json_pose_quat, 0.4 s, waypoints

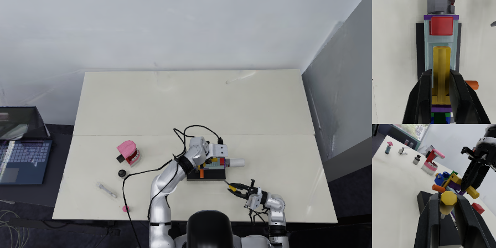R 217 -110 149, 33 94 0, 79 -27 55, 14. L 331 -32 142, -1 -31 -95, -100 1 0, 16. Camera -9 57 1138, 45 0 -89, -2 -100 -1
{"right": {"position": [0.217, -0.110, 0.149], "rotation": [0.226, -0.433, -0.558, -0.671], "gripper": 0.014}, "left": {"position": [0.331, -0.032, 0.142], "rotation": [0.114, 0.694, -0.703, 0.109], "gripper": 0.016}}

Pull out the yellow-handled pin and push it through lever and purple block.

{"right": {"position": [0.222, -0.085, 0.169], "rotation": [0.160, -0.431, -0.604, -0.651], "gripper": 0.000}, "left": {"position": [0.331, -0.036, 0.140], "rotation": [0.113, 0.692, -0.703, 0.117], "gripper": 0.000}}
